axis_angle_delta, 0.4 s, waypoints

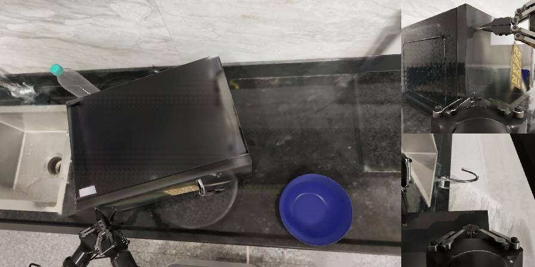R 463 192 209, 80 60 0, 1 0 100, 0. L 462 206 88, 84 -54 -1, -54 -84 2, 0. Camera 476 -193 885, 27 18 -95, 5 -98 -17

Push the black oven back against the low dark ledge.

right position: 1.0 -0.3 -0.3; rotation: -0.32 -0.04 -0.94 1.1
left position: -0.1 0.2 0.0; rotation: 0.23 -0.24 0.94 0.4
